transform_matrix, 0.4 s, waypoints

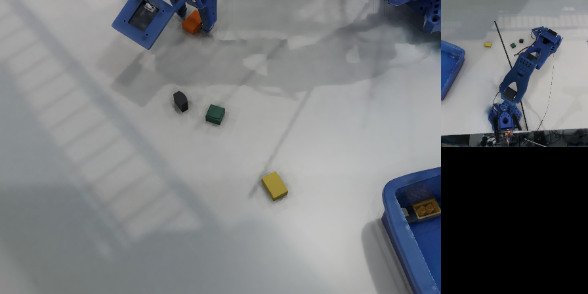R 192 -166 14, 1 -4 -100, 17 -98 4, 28. Camera 454 171 540, -29 -33 -90, -73 68 -1
matrix: 0.985 0.170 0.015 0.192 0.170 -0.985 -0.042 -0.166 0.007 0.044 -0.999 0.014; gripper: 0.028

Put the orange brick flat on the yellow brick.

matrix: 0.985 0.170 -0.024 0.193 0.170 -0.985 -0.008 -0.165 -0.025 0.004 -1.000 0.018; gripper: 0.024
